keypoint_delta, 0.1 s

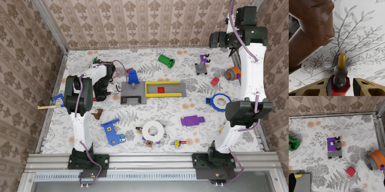R 340 606 609, 5 75 66, 100 -1 -6, 93. L -299 922 511, -41 90 -16, 35 -1 -94, 24. Camera 948, -3 87 49, 100 3 0

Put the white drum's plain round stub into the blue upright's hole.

R500500500 L511482503499501507503500498
